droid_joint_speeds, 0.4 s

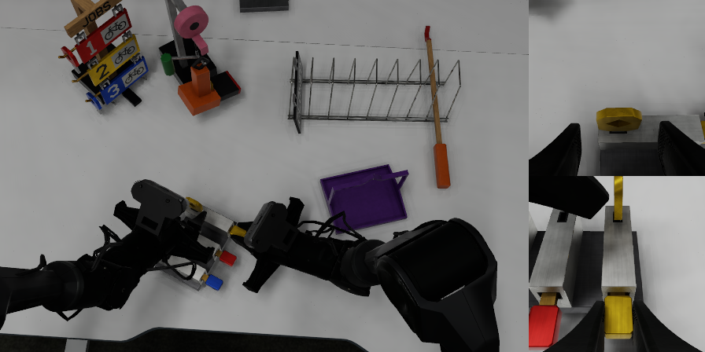R joints 32 123 -39 -38 -47 7, 294 4 39, 34 77 -54, 91 -41 0, 18. L joints -41 102 -29 -26 -30 11, 311 94 82, 70 -31 -65, -41 -91 0, 49. Camera 4 -54 954, 40 3 -92, 7 -100 0

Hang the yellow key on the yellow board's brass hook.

[-0.01, 0.00, 0.00, -0.01, 0.00, 0.00, 1.00, 0.04, 0.15, -0.10, 0.09, -0.03, -0.06, 0.56]
